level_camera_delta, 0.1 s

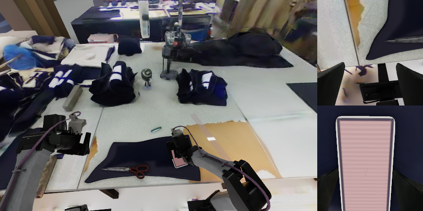R 112 818 355, -15 80 58, 97 0 26, 86. L -391 623 280, 3 90 44, 99 2 -11, 81. Camera 853, 0 73 68, 100 1 0

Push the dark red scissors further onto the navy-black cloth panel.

R501467497500500500501 L554523491500546500490
